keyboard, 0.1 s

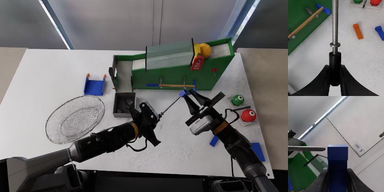R 147 536 278, -62 -11 78, 56 -76 34, 23. L 28 625 218, 59 64 48, 57 9 -82, 14. Camera 875, -2 89 46, 100 2 0

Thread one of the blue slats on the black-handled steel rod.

R> x11 L> r1 x14
